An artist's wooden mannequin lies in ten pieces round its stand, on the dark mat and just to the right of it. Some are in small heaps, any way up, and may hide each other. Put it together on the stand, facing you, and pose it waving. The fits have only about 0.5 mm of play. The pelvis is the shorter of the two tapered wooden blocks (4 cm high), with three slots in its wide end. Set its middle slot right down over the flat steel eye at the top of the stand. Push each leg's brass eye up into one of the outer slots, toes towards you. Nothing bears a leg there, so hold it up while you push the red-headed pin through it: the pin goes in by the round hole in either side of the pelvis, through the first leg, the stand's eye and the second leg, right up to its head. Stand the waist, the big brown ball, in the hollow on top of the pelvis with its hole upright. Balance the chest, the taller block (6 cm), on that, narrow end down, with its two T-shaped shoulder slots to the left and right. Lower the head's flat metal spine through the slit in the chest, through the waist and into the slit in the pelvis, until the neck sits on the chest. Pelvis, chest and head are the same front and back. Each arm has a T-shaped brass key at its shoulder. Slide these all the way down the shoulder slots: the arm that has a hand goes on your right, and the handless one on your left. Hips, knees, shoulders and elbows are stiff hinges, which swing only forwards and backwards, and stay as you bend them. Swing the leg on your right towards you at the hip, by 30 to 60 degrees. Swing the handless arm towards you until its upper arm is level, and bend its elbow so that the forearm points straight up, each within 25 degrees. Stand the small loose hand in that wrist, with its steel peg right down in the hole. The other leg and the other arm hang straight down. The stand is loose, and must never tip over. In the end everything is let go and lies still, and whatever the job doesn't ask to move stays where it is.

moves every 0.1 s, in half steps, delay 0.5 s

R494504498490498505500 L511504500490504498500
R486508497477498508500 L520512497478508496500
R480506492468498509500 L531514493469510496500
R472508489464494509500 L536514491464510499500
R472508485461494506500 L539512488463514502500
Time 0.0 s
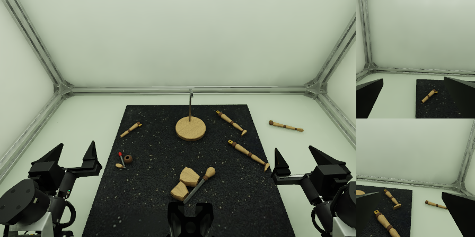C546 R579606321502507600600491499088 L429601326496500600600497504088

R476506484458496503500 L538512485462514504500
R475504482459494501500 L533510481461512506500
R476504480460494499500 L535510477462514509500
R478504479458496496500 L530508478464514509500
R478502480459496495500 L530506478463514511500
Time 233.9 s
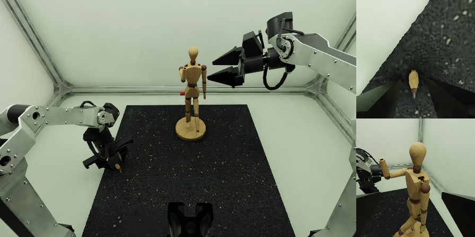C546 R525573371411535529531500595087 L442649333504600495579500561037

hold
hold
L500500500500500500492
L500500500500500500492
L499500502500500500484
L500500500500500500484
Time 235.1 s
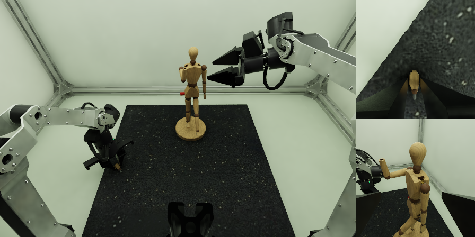C546 R525573371411535529531500595087 L443649332504600495579500561014

L500500500500500500495
hold
hold
hold
L499472502
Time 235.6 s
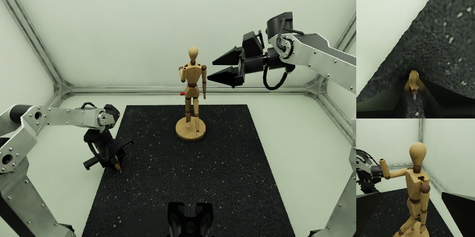C546 R525573371411535529531500595087 L443649332504600495579500561013

L500442504
L504412517511508504490
L508396529525514508490
L512398529532520511490
L513406527535522514490
L515412523535522514490
L516416519536522512490
L515414517536520512490
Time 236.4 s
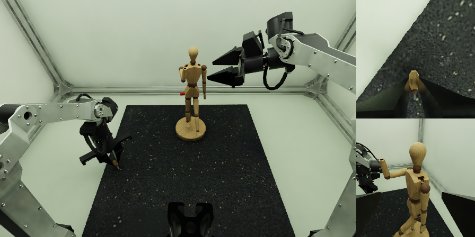C546 R525573371411535529531500595087 L443637333502600498581500559013

L516414515536520512490
L518414514537520510490
L519416512538518508490
L522416515539518509490
L526418517539520509490
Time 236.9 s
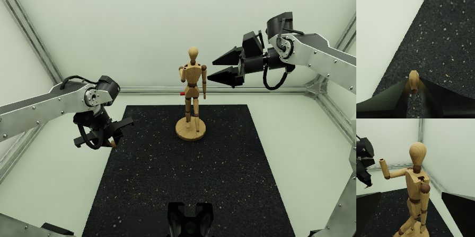C546 R525573371411535529531500595087 L446618338492597525590496544013

L531422521538520508490
L532424523536520508490
L537426525536520506490
L541428527536520506490
L547430529536520508490
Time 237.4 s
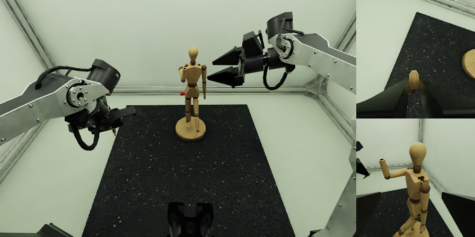C546 R525573371411535529531500595087 L450601341490586551595494529013

L552432531536518508490
L560434534536518508490
L564438534535520509490
L570444534533518509490
L575448534533516509490
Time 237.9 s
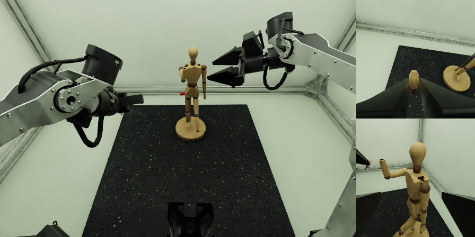C546 R525573371411535529531500595087 L459585348496567575599494511013

L574456531531516510490
L570464525529514509490
L557474520523508507490
L559474515521508506490
L565472515525508508490
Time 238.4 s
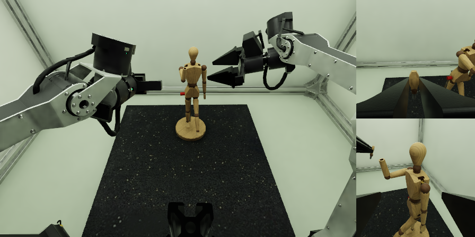C546 R525573371411535529531500595087 L476567357507538592600501492013

L560472511523508507490
L556478505521506506490
L551478503520504504490
L548480499518504503490
L539486500516502504490
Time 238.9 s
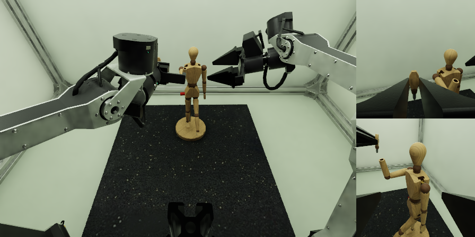C546 R525573371411535529531500595087 L489560361513520597598509485013

L523492501509500504490
L518504498507500503490
L513508499508500501490
L514512497508500501490
L513520499505500504490
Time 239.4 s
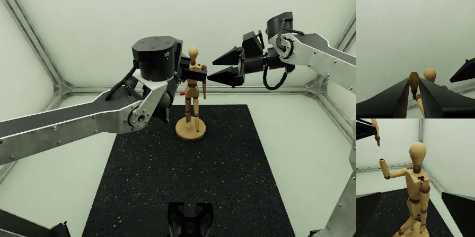C546 R525573371411535529531500595087 L502554363518501598597516482013

L513518499505500504490
L512514498506500502490
L512514498506500502490
L507512498
L503508499
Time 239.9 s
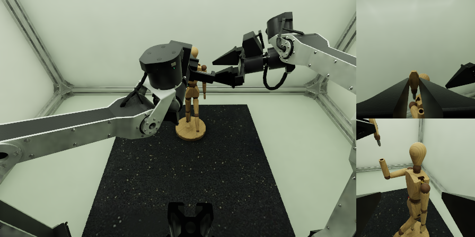C546 R525573371411535529531500595087 L506554362518495598597517483013

hold
hold
hold
L496502499501500498490
L492504499500500494490
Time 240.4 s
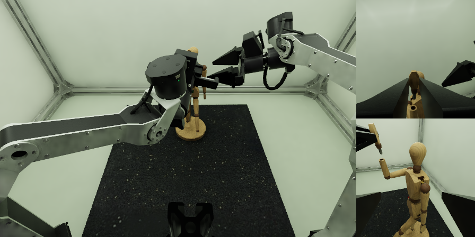C546 R525573371411535529531500595087 L508556362519492598597518483013

L490508498498500493490
L490508498498500493490
L492502499
L494498500
L496496500
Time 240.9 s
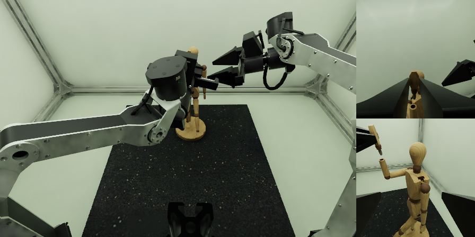C546 R525573371411535529531500595087 L508557362519491598597518483013

L495496502
L497498503
L497498503
hold
hold
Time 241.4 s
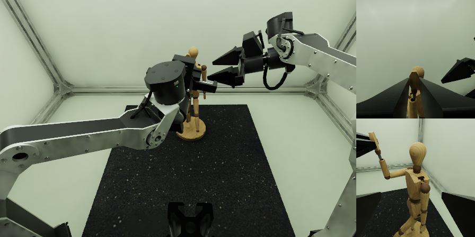C546 R525573371411535529531500595087 L507559362519492598597516483013

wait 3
L501496498
L501494498
hold
hold
L502506501
L502512501
L502512501
L502512501
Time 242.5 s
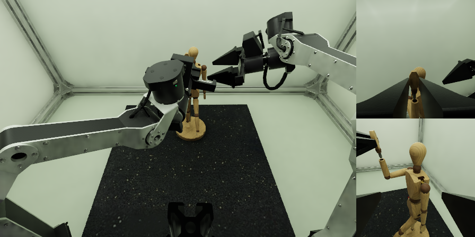C546 R525573371411535529531500595087 L506558362518491598597515483013

L501512503
L499514502
L499516502
L501512503
L501508503
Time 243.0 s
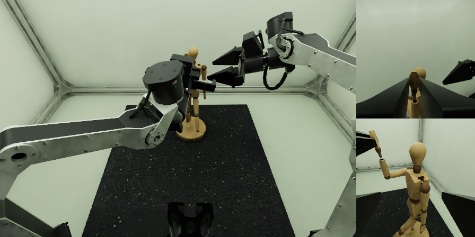C546 R525573371411535529531500595087 L506558362518491598598514483013

L502506501
L502504501
L502504501
L502504501
hold
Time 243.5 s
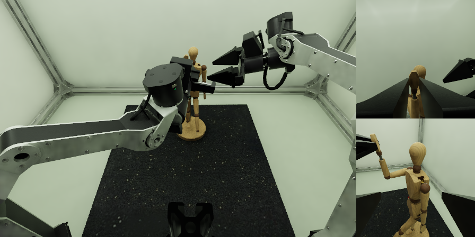C546 R525573371411535529531500595087 L506560362518491598598514483013

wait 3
L500504500
L499508502
L499510502
L499512502499500502490
L499508502
L499504502
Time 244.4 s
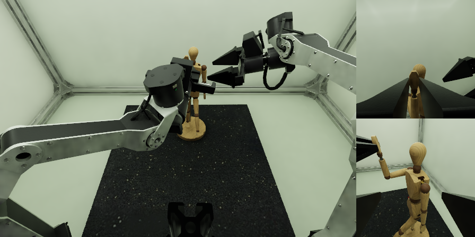C546 R525573371411535529531500595087 L506560362518491598598514483013

hold
hold
L499502502499500502520
L499502502499500502520
L497500501500500500516
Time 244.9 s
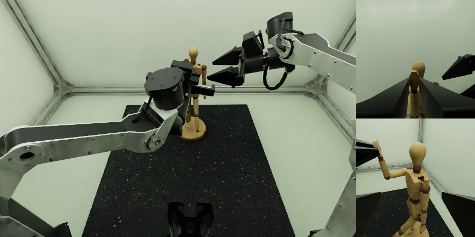C546 R525573371411535529531500595087 L506562362518491598597515483013

hold
hold
hold
hold
hold
hold
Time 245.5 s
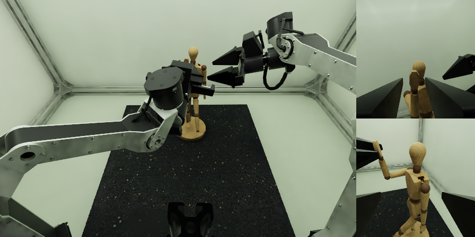C546 R525573371411535529531500595087 L506562362518491598597515483032

L497502480
L495502459
L492502439500500500540
L490500434500502500540
L489500440500502500540
L492498465502500501522
L494498472503500499510
L494500472
L495502468
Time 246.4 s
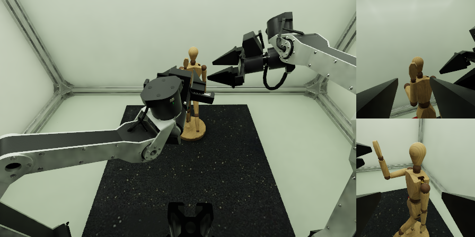C546 R525573371411535529531500595087 L505564354519492598597515482066

L496500473
L496500477
L495498481
L497498481
L497498481
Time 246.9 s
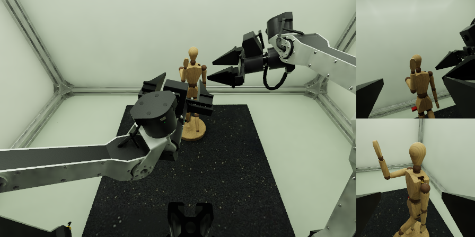C546 R525573371411535529531500595087 L503564347519492598597515482087

L497500481
L498498488
L498498493
L499498497
hold
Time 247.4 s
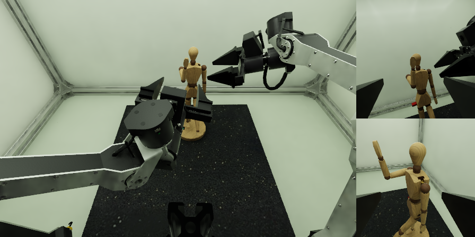C546 R525573371411535529531500595087 L502565342519492598597515482087

hold
hold
hold
hold
hold
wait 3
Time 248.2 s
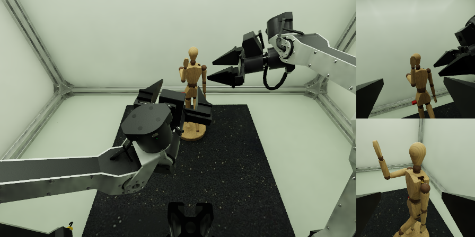C546 R525573371411535529531500595087 L502565341519491598597515482087

hold
hold
hold
hold
hold
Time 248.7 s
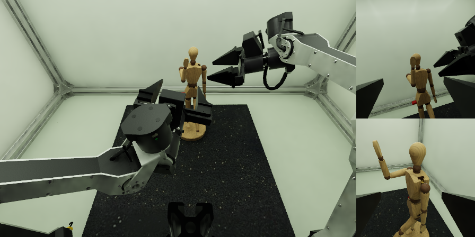C546 R525573371411535529531500595087 L502565341519491598597515482087

hold
hold
hold
hold
hold
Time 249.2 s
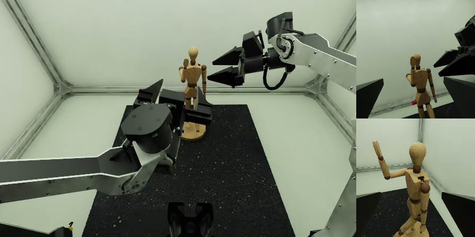C546 R525573371411535529531500595087 L502565341519491598597515482087

done
